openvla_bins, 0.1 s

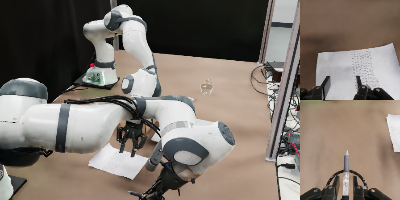R -4 296 966, -55 61 56, 36 -43 83, 27. L -95 219 1301, -26 97 2, -86 -24 45, 52. Camera 852, 0 -89 -46

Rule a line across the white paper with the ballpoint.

128 128 128 128 128 128 1 128 128 128 128 128 128 152
